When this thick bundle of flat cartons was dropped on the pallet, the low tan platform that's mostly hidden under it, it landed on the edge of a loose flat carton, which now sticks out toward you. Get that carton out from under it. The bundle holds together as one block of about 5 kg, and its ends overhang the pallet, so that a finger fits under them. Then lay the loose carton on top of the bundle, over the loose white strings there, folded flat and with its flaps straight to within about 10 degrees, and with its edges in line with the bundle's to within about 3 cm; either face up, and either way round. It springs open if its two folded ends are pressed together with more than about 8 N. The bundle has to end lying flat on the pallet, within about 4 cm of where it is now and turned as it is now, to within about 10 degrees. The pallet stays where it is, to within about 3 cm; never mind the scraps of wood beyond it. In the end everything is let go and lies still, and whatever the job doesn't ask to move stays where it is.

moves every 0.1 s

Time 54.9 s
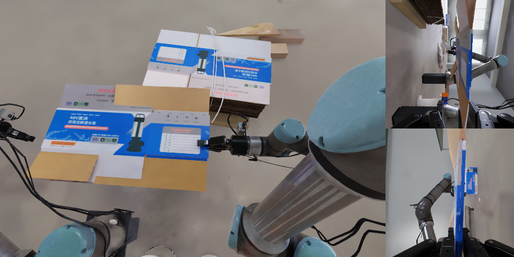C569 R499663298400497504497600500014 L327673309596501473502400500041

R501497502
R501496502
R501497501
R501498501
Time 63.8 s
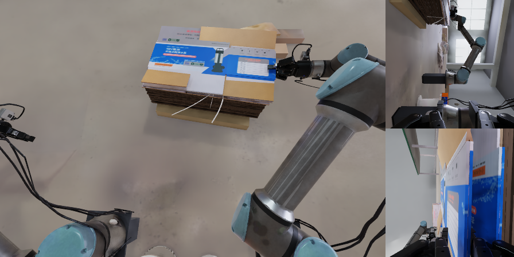C569 R584678394403519515519598497029 L327673309596501473501400500040

R518502497499501490500
R521502497499500494500
R523502496
R524502496
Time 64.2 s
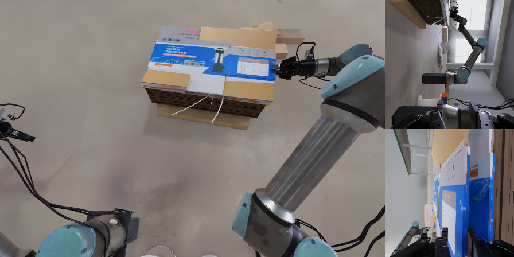C569 R588678393404526515525597496029 L327673309596501473501400500040

R526503496
R526504495
R524504496
R530489492
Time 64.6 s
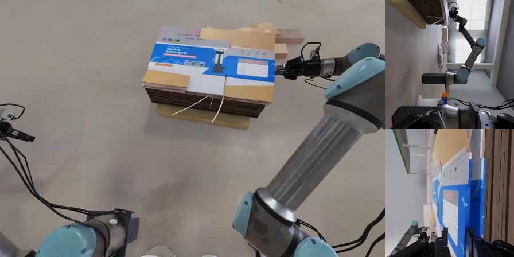C569 R594678392405526514526597496029 L327673309596501473501400500040

R537474488
R539464486
R540457485
R530464489
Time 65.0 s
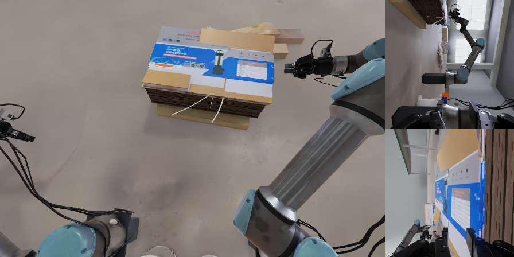C569 R602671390405526514526597495029 L327673309596501473501400500040

R521475492
R512486495
R507493497
R504497499
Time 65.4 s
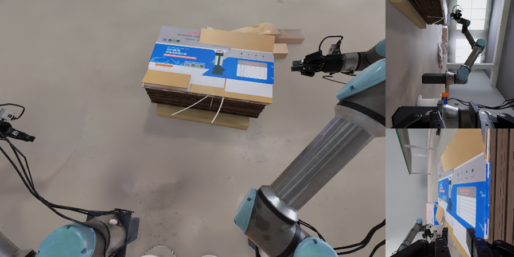C569 R606666388405526514526597495029 L327673309596501473501400500040

hold
R499502501
R498503501
R498503501
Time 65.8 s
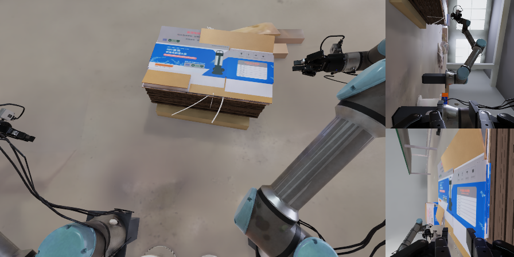C569 R607666388405526515526596496029 L327673309596501473501400500040

R498503501
R498503500
R498502500
R498502500
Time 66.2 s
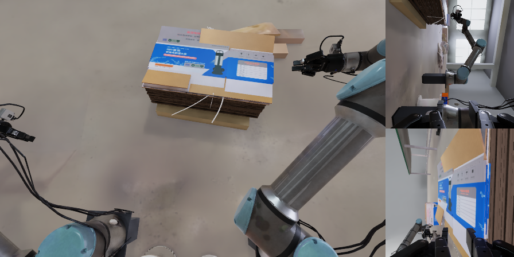C569 R607666388405526515526596496029 L327673309596501473501400500040

hold
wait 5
R501500501
R500501504499500498500
R498504510498499496500
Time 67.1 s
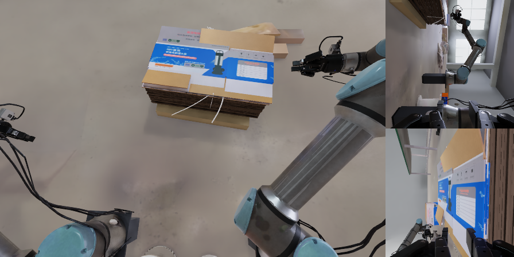C569 R606667388405526514526596495029 L327673309596501473501400500040

R497507517496499493500
R494510524494499489500
R493512532493499486500
R491512540491500483500
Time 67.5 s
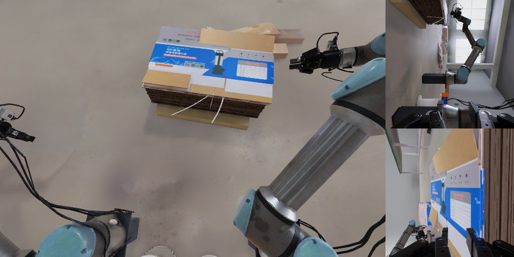C569 R605669393407534512533594491029 L327673309596501473501400500040

R490512548491501481500
R489510555491503479500
R488508561491505478500
R487504566492508477500
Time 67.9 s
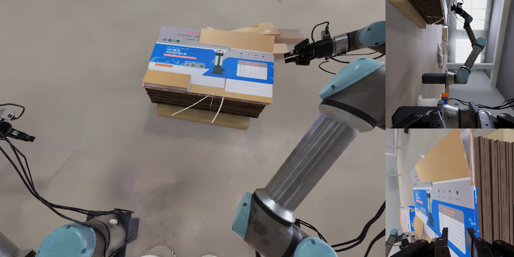C569 R603672406414550510548586483029 L327673309596501473501400500040

R485499570493510477500
R484494573495513478500
R482489574497515479500
R480484573499516481500
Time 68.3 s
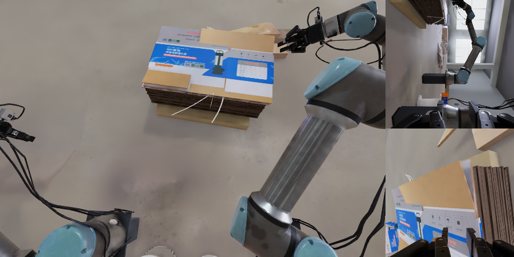C569 R599671423426566515561575474029 L327673309596501473501400500040

R479480570501517483500
R479477566502517486500
R479475559503516488500
R481476551503514491500
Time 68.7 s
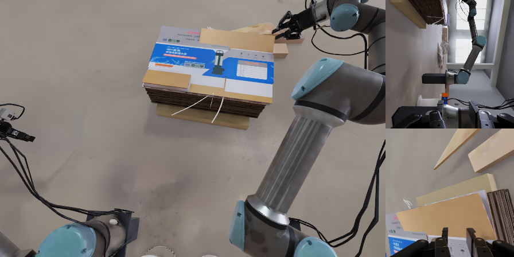C569 R594666438438574525566567466029 L327673309596501473501400500040

R484479541503512493500
R488484530503509495500
R492489519502506497500
R495493511501503499500
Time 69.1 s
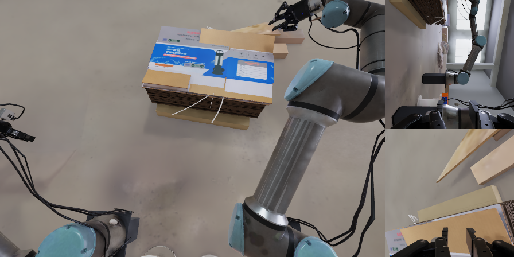C569 R591662446444577531566564462029 L327673309596501473501400500040

R497496506
R498498503
R499499501
hold
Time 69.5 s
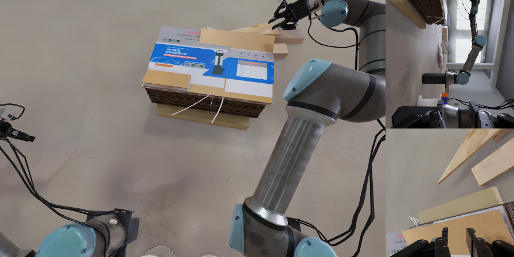C569 R591662447444577532566564461029 L327673309596501473501400500040

hold
L502500502500501501500
L506503507499502503500
L513506515498504507500
L522510525497507512500
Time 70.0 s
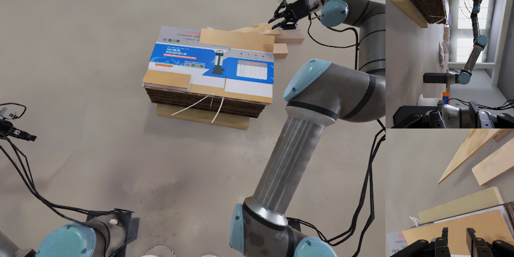C569 R591661447444577532566564461029 L329674311596503472504400501040

L531514536496509517500
L540518547496510522500
L550520557496511527500
L559521566497511531500
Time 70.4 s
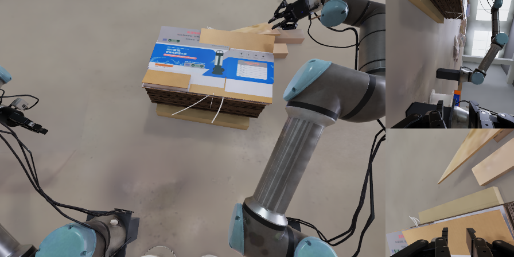C569 R591661447444577532566564461029 L337678321591518464521402503040

L568521574498511534500
L577519581500509536500
L587516585502507537500
L596511588505505537500
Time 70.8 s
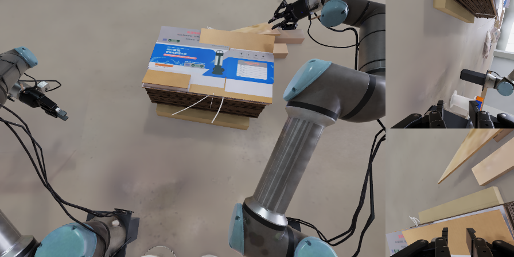C569 R591662447444577532566564461029 L355683340579543456548413501040

L576506568505503528500
L583501568507501527500
L591496567510499526500
L605490569512497526500
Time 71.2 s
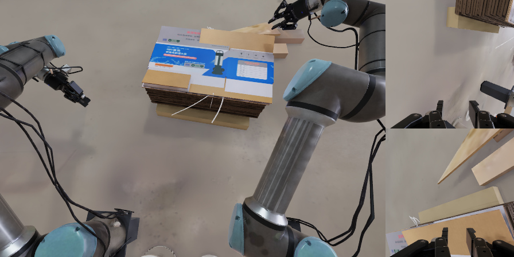C569 R591662447444577532566564461029 L375684357565563458568427496040

L586490554511497520500
L594485552512495518500
L600480548514494515500
L610474547516493514500
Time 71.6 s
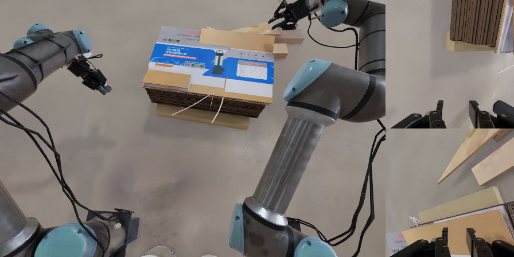C569 R591662447444577532566564461029 L398682370554577467580440492040

L618468543517492512500
L592473531513494508500
L590471524513493505500
L586471518512493503500
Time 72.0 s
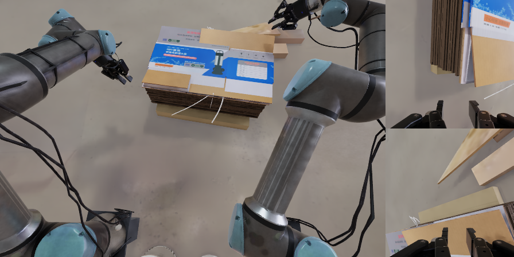C569 R591662447444577532566564461029 L422675379549585480585448490040

L585470513512493502500
L580470509511494500500
L568473506509495500500
L551479503507496499500
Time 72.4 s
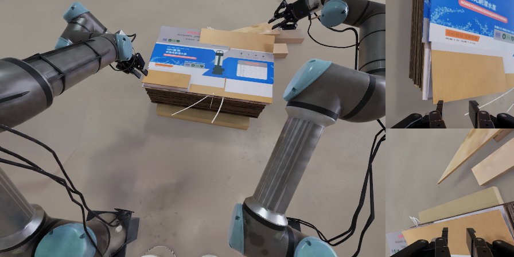C569 R591662447444577532566564461029 L441668382549587490586450490040

L533486501505498499500
L519491500503499499500
L510495500
L505497500
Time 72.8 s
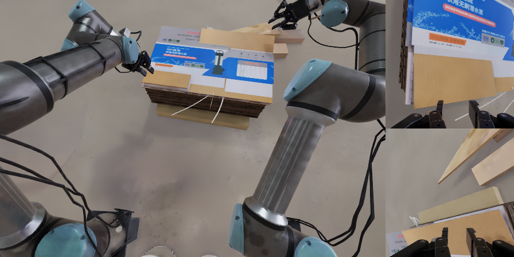C569 R591662447444577532566564461029 L447666382550587493586450489040

L503498500
L502499500
hold
hold
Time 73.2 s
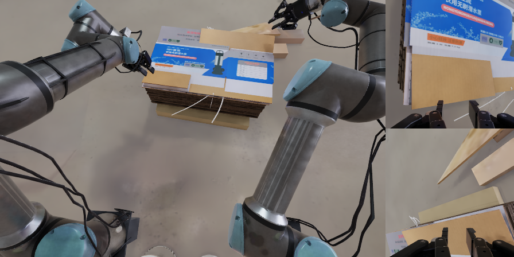C569 R591662447444577532566564461029 L448666382550586494586450489040

hold
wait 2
R500506500500500500470 L499504500500500500460
R500512500500500500470 L499509500500500500460
R500518500500500500470 L499514500500500500460
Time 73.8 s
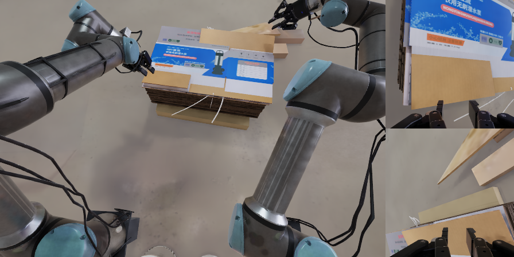C569 R591662447444577532566564461025 L448666382550586494586450489034

R500523500 L499518500
R500522500500500500480 L500516500499500501473
R500524500500500500495 L500517500500500501487
R500525500 L500518500
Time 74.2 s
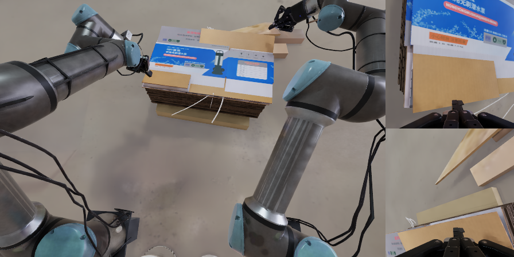C569 R591666448444577532566564462000 L448669382550586494586450489000

R500526500 L499519500
R499528499 L499521500
R499529499 L499521500
R499529499 L499521499
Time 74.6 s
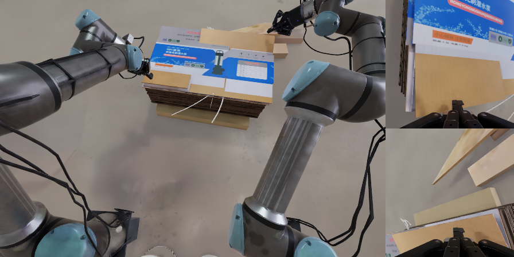C569 R591671448444576532566564462000 L448674382550587494586450489000

R499529499 L499522499
R500529499 L499523499
R500528499 L500522500
R500527499 L500522500
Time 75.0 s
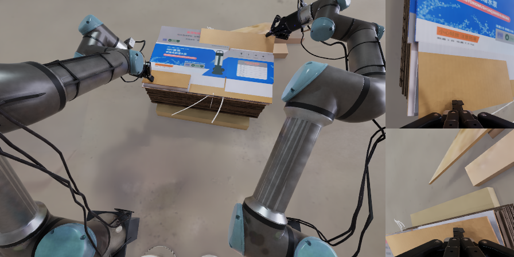C569 R591677448444576532566564462000 L448678382550587494586450489000

R500526499 L500522500
R499523499 L499519500
R499520499 L499517500
R501509498 L497506500
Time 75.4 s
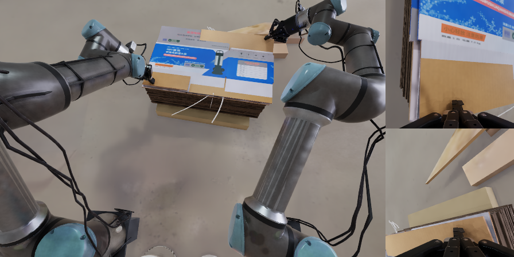C569 R591682448444576532566564462000 L448682382550587494586450489000

R502499497 L496497500
R507481495 L491479501
R511465493 L486463501
R513455492 L484453503
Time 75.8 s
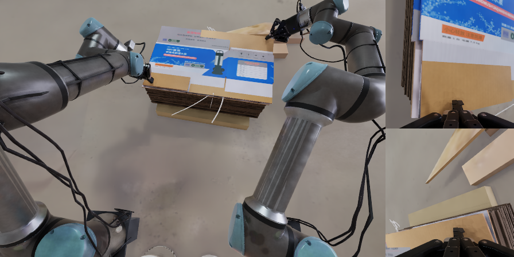C569 R592679446444577532566564462000 L446679382549587494586450489000

R514451492 L483450503
R511462494 L487462502
R507474496 L491474501
R504485498 L494485501
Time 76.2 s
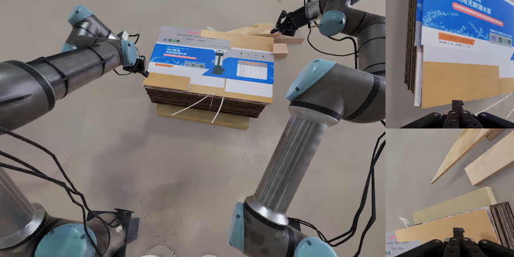C569 R594669445444577532566564461000 L443669383549587494586450489000

R502493499 L497493501
R501497500 L498496501
L499498501
R500502500
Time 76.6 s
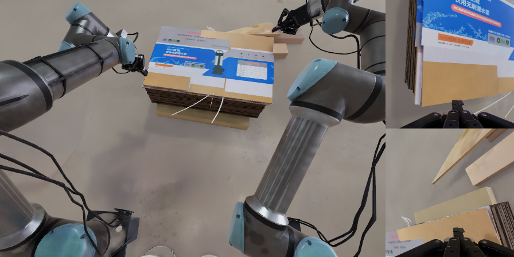C569 R595667445444577532566564462000 L443668383549587494586450489000

R500503500
R500503500
R500503500
R500503500
R500503500
